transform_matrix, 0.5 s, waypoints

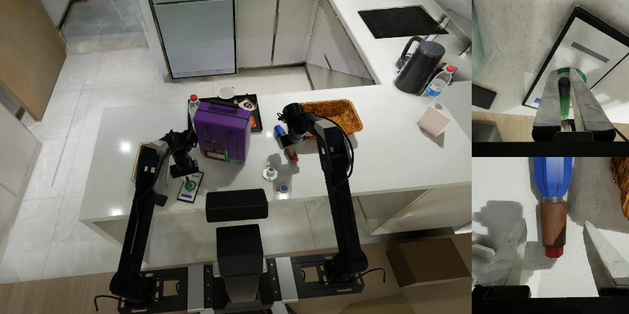R 509 -268 68, 31 -5 -95, 22 -97 12, 56. L 409 181 35, -4 0 -100, 19 -98 -1, 12. Camera -155 9 1018, 55 -3 -83, -9 -100 -2
right matrix: 0.924 0.220 0.313 0.509 0.248 -0.968 -0.051 -0.268 0.292 0.125 -0.948 0.068; gripper: 0.056
left matrix: 0.981 0.190 -0.043 0.409 0.190 -0.982 0.000 0.181 -0.042 -0.008 -0.999 0.035; gripper: 0.012

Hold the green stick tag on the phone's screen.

right matrix: 0.924 0.221 0.312 0.509 0.248 -0.967 -0.050 -0.268 0.290 0.124 -0.949 0.068
left matrix: 0.979 0.197 -0.050 0.411 0.197 -0.980 -0.006 0.179 -0.050 -0.004 -0.999 0.019; gripper: 0.000
